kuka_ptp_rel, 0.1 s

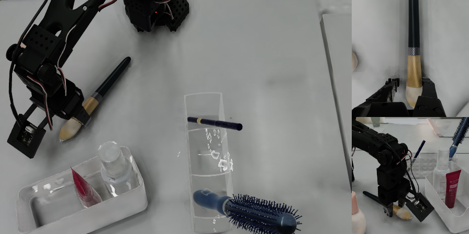R joints 33 33 -17 80 92, 192 -120 17, -10 6 -99, 56 83 -1, 32. Camera 532 68 682, -45 -4 -89, -1 100 -4

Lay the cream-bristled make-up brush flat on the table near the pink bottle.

PTP_REL {A1 0.07, A2 -4.27, A3 1.64, A4 1.07, A5 0.09}
GRIP(32.4)
